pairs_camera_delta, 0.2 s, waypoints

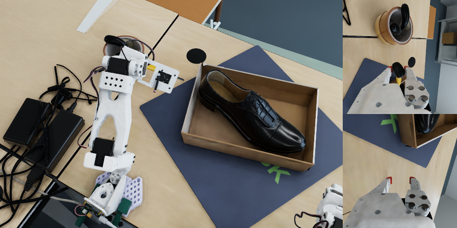R 299 157 607, 32 -1 95, 39 -91 -15, 29. L -69 -111 686, 10 -16 98, 39 -90 -19, 21. Camera 695, 1 -50 -87

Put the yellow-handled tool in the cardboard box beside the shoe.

R: grip=+1 | L: position x=+51 y=+32 z=-5 rotation rx=-7.0 ry=+6.0 rz=+3.0 grip=-21
